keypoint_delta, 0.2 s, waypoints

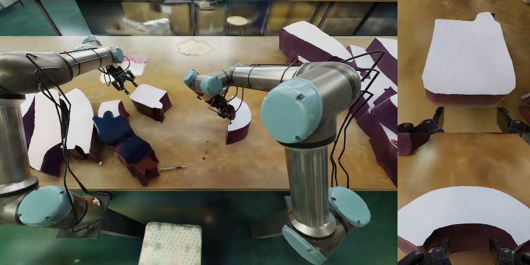R 173 666 612, 68 73 -3, -5 0 -100, 57. L -411 665 805, 51 82 -25, -43 -1 -90, 75. Camera 762, 0 81 58, 100 0 0

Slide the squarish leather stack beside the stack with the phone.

R500526501500501498499499498 L500527500502500504498500496
